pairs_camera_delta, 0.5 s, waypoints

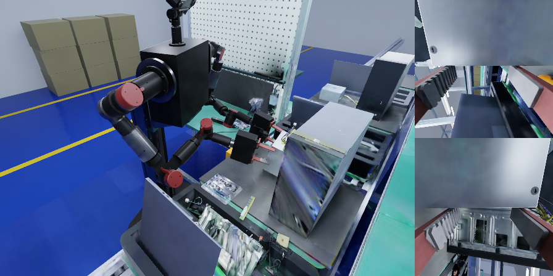R 265 78 966, 92 32 -22, 13 -78 -61, 65. L 355 -1 1092, 73 49 -48, -13 79 60, 66. Base. Camera 857, 0 -83 -56

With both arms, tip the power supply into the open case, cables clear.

R: position x=+17 y=+0 z=+3 rotation rx=-4.6 ry=+6.0 rz=-4.4 grip=-1 | L: position x=+23 y=+7 z=-4 rotation rx=-4.8 ry=+6.4 rz=-4.3 grip=-1 | base forward=+0 left=+0 turn_left=+0.0
